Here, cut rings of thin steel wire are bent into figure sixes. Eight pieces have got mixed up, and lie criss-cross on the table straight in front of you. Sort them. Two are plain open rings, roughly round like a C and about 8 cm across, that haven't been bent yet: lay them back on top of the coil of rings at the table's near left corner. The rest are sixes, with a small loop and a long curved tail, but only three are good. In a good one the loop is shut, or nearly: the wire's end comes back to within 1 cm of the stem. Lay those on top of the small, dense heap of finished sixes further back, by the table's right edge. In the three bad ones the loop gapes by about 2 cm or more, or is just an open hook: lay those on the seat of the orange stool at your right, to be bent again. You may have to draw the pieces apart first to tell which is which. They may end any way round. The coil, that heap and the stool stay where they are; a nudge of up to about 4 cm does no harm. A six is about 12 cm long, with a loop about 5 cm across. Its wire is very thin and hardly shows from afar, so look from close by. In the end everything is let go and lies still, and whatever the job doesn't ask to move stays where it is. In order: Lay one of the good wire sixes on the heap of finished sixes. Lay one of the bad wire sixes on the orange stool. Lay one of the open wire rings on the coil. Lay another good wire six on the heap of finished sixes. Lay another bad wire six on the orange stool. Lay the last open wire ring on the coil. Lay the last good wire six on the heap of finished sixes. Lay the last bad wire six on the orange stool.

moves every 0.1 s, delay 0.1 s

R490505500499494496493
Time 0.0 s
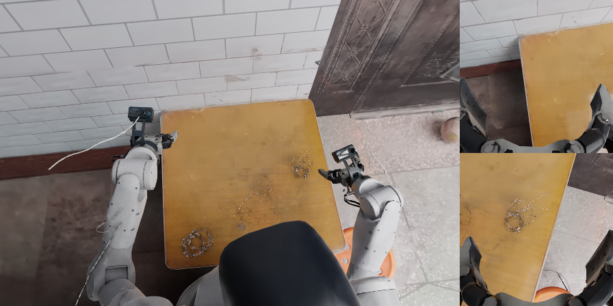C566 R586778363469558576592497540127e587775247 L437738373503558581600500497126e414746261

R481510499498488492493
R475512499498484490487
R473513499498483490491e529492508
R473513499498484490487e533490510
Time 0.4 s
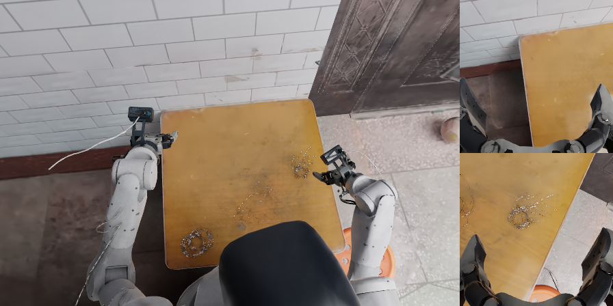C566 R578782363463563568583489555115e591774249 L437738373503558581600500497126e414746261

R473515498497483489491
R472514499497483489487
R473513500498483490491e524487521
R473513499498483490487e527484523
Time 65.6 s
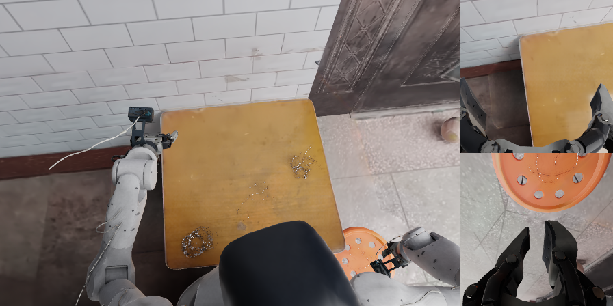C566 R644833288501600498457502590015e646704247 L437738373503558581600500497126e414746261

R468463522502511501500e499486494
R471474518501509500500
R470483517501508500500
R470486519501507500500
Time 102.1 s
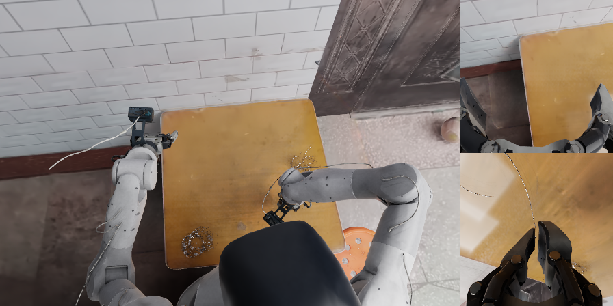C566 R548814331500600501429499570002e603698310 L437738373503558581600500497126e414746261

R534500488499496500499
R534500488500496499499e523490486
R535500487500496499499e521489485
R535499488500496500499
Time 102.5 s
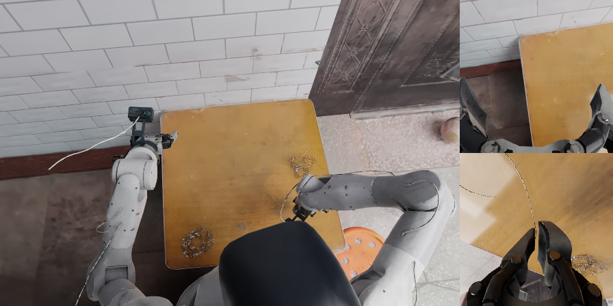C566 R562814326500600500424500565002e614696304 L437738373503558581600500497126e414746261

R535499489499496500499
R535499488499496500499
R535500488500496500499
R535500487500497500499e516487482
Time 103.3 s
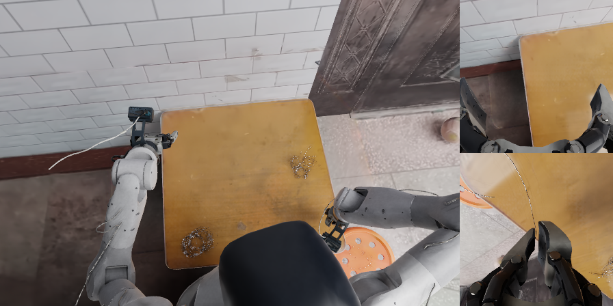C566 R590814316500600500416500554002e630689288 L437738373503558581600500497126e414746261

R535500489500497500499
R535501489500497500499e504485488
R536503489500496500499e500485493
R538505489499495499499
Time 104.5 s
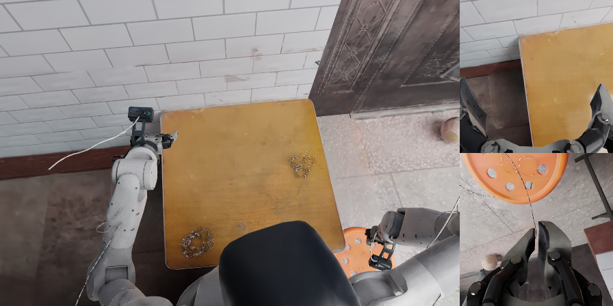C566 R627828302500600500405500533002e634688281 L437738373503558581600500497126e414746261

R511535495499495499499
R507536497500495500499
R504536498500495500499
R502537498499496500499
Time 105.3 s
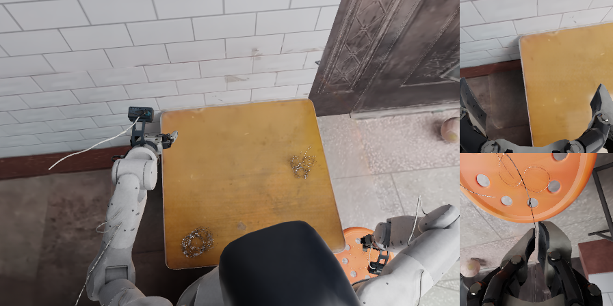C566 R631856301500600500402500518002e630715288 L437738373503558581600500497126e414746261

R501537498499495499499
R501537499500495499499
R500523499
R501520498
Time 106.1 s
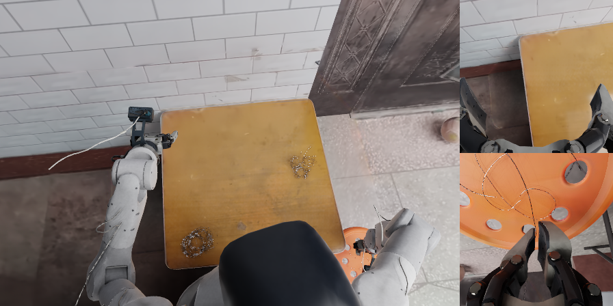C566 R632878301500600500400500510002e619736291 L437738373503558581600500497126e414746261

R499513500
R499511501
R500509500
R499507500
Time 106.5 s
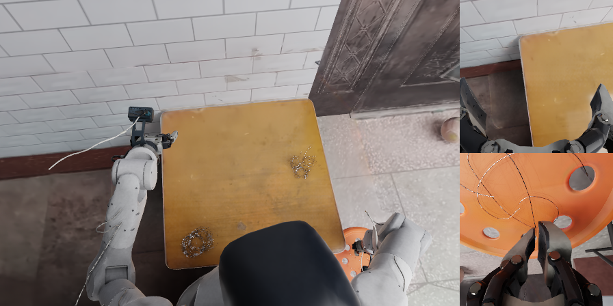C566 R632882301500600500400500510002e616742290 L437738373503558581600500497126e414746261

R499506500
R499506501
R499506501
R499506501
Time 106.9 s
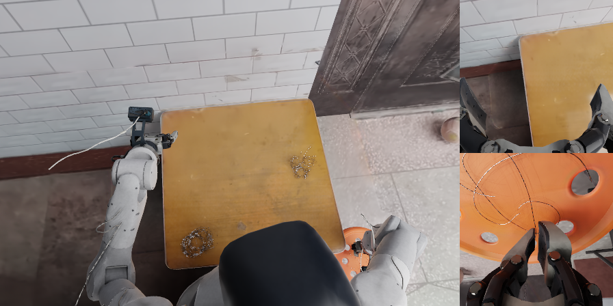C566 R632885301500600500400500510002e614745289 L437738373503558581600500497126e414746261

R498503501
hold
hold
hold
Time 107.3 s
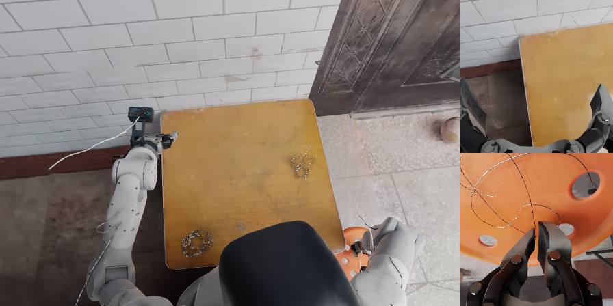C566 R632886300500600499400500509002e614746288 L437738373503558581600500497126e414746261

hold
R499500501500500500515
R500500501500500500515
R500500500500500500510
hold
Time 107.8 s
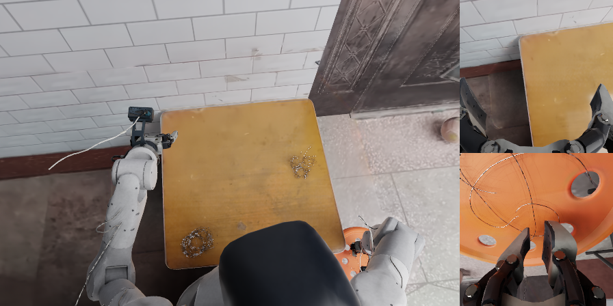C566 R631886301500600500400500509014e614746288 L437738373503558581600500497126e414746261

hold
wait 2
R500488500
R500475500
R502460501500500500521
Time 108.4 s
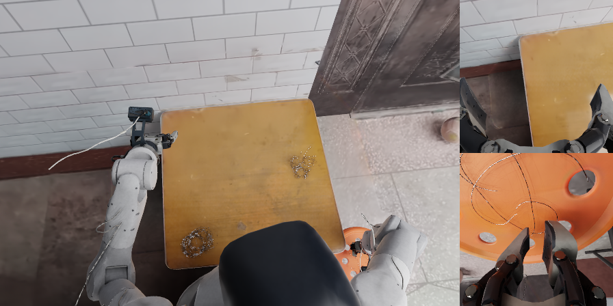C566 R631883301500600500400500509015e616742289 L437738373503558581600500497126e414746261

R502452501500500501521
R502449501500500501539
R502449502501501500528
R501449502501501501540e531450481
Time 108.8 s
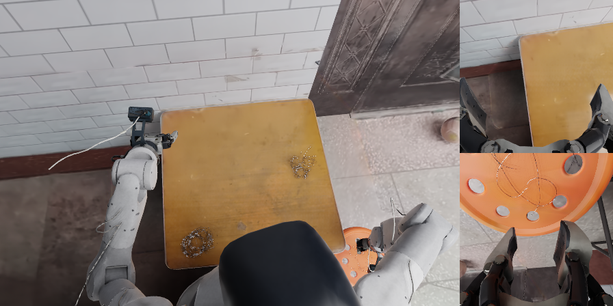C566 R633864300501600500400501509052e626722291 L437738373503558581600500497126e414746261

R502449501500501501529e530453473
R501459503501501501531
R499468504501501501517
R500483501500500500509
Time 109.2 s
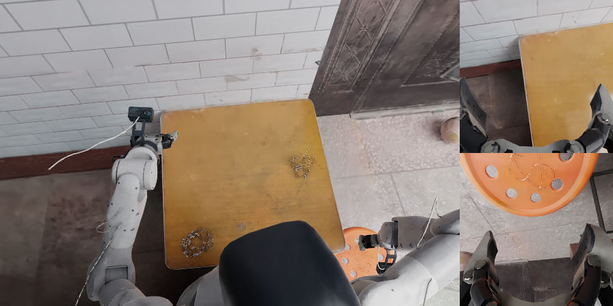C566 R634846301500600500400500509096e635706283 L437738373503558581600500497126e414746261

R500494501
hold
hold
hold
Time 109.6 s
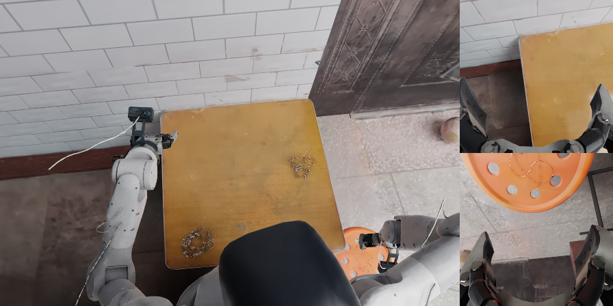C566 R634843301500600500400500509101e636703282 L437738373503558581600500497126e414746261

hold
hold
hold
hold
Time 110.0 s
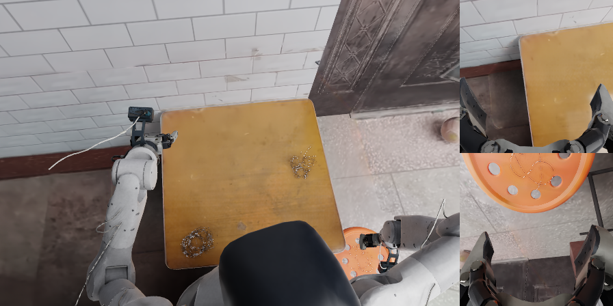C566 R634843301500600500400500509101e636703282 L437738373503558581600500497126e414746261

hold
hold
hold
hold
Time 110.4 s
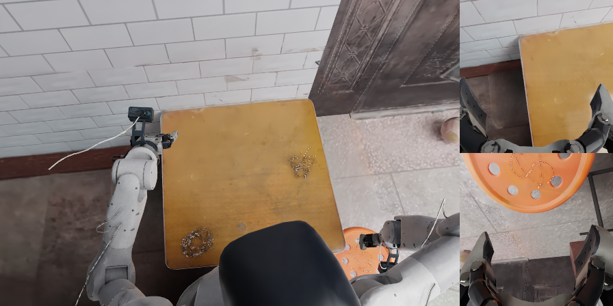C566 R634843301500600500400500509101e636703282 L437738373503558581600500497126e414746261

hold
hold
hold
hold
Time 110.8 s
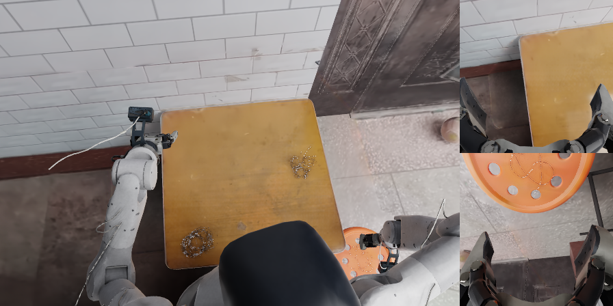C566 R634843301500600500400500509101e636703282 L437738373503558581600500497126e414746261

done
